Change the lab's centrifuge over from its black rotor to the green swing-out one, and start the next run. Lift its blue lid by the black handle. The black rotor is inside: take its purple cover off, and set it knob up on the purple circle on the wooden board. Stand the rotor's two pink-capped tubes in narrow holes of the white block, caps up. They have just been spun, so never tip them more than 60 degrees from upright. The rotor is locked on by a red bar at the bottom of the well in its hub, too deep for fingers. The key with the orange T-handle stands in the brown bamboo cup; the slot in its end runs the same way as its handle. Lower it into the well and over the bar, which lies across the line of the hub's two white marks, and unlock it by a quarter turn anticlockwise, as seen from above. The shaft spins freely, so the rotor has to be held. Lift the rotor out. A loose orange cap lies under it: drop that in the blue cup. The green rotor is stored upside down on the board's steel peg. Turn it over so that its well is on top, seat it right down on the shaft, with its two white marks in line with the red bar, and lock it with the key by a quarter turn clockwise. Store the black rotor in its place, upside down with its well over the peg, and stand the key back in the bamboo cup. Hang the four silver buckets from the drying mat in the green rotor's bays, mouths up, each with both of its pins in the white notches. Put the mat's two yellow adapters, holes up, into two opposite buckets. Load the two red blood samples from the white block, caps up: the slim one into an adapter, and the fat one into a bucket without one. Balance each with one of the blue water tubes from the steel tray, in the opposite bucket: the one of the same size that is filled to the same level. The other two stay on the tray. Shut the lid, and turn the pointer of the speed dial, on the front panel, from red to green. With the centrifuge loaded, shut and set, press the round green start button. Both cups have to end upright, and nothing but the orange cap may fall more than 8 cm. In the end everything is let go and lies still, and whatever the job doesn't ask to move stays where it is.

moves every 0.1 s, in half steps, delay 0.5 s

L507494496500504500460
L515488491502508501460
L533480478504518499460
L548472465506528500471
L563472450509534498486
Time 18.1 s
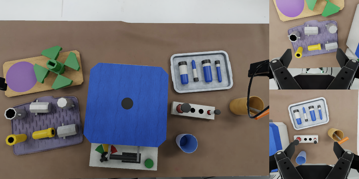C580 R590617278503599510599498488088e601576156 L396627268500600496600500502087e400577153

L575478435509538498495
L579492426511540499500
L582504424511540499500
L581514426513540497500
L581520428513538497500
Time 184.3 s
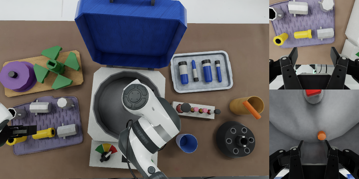C580 R521693258522598496514501599050e572587169 L411647237500600500600500508068e411579117

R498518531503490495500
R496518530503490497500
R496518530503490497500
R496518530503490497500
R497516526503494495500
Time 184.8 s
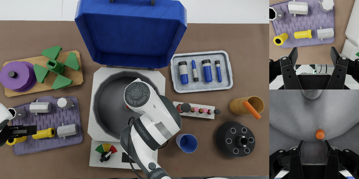C580 R522694259522597495513502599050e572587170 L411647237500600500600500508068e411579117

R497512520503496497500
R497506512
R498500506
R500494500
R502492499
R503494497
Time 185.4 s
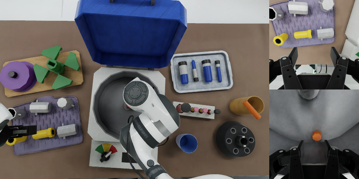C580 R522697262524597497509500600050e570588172 L411647237500600500600500508068e411579117

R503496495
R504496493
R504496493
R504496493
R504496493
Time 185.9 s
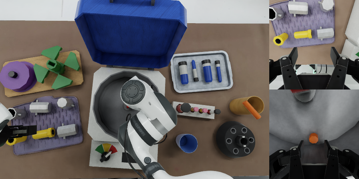C580 R521697263524597498509500600050e569589172 L411647237500600500600500508068e411579117

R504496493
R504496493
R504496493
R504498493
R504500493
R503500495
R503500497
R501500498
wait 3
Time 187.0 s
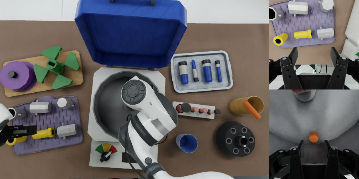C580 R522697263524597498509500600050e570589172 L411647237500600500600500508068e411579117

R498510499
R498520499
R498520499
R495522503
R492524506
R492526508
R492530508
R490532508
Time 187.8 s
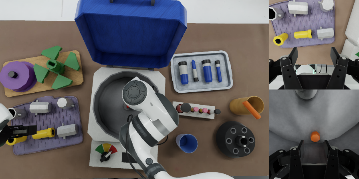C580 R523698262525597497509501600050e570589172 L411647237500600500600500508068e411579117

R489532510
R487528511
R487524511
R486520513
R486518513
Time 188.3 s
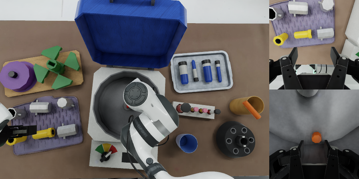C580 R523700261525597497509501600050e570589172 L411647237500600500600500508068e411579117

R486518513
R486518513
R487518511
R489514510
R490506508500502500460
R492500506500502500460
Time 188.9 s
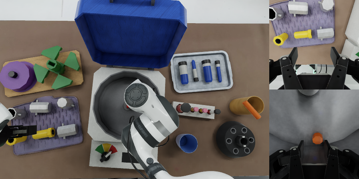C580 R524701261524597497509501600050e570589172 L411647237500600500600500508068e411579117

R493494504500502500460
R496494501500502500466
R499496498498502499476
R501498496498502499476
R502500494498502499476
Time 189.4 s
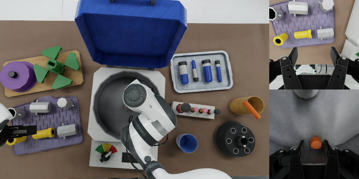C580 R522704262524597498508500600029e568590173 L411647237500600500600500508068e411579117

R501500496
hold
hold
hold
hold
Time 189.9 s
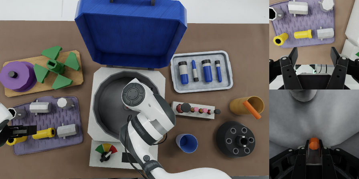C580 R522703263525597498508500600024e568591173 L411647237500600500600500508068e411579117

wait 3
R500496500
R500490500
R498478499
R498466499
R496446499
R497430497
R497410495
R498396491
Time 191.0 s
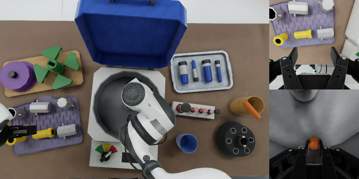C580 R522703263525597498509500600024e568591173 L411647237500600500600500508068e411579117

R501388488501504502490
R504386485501508502490
R514396479503520503490
R519406474505530505490
R532424463505540505490
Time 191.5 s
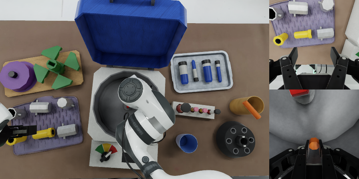C580 R520691264525597497510501600024e569589172 L411647237500600500600500508068e411579117

R541434453504546507490
R552448443502548507490
R559458435502550507490
R565470424502550509490
R569478419502552509490
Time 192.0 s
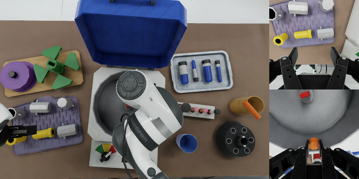C580 R521674261523597495526499597024e574585169 L411647237500600500600500508068e411579117

R572484416500552508490
R572488414500552508490
R570494413500552508490
R569500413500550508490
R569504413498550506490
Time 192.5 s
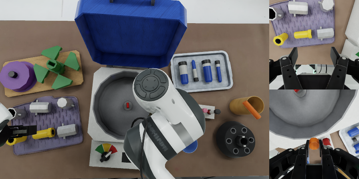C580 R528667255519598491553498585024e582581164 L411647237500600500600500508068e411579117

R568508414498550508490
R567514416498552506490
R567516418500552506490
R566524422500552506490
R564528424500552508490
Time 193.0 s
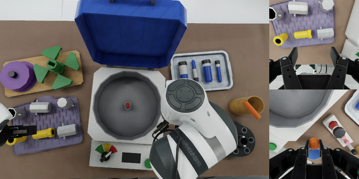C580 R540665243514598484581498559024e595576155 L411647237500600500600500508068e411579117

R558538428500550508490
R553546433500548506490
R539538446500534506490
R528540456500528506490
R520538462502524507490
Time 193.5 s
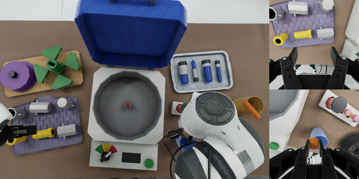C580 R550667233510597479595498532024e604575149 L411647237500600500600500508068e411579117

R519538468502522507490
R516538471502516507490
R513532474502512507490
R510528478504508507490
R508522479504506507490
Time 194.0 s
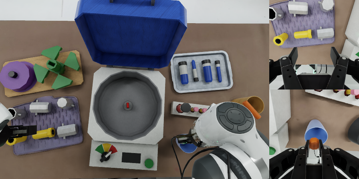C580 R556674226505597475600497509024e611574144 L411647237500600500600500508068e411579117

R505520481504504507490
R505520483504502507490
R504522485504502507490
R506518485504502507490
R506514485504502507490
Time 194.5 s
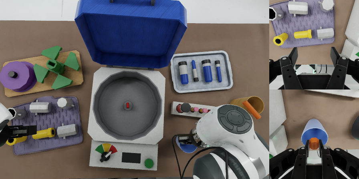C580 R558679224504596474600496502024e611574144 L411647237500600500600500508068e411579117

R505510487504502507490
R504506486504502507490
R504506486504500507490
R504506486502500507490
R504504485502500507490
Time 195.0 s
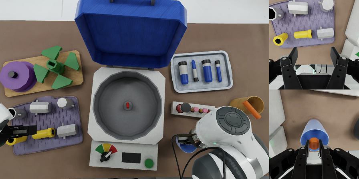C580 R558682224503596474600497501024e611574144 L411647237500600500600500508068e411579117

R505500487
R503496490
R502496494
hold
hold
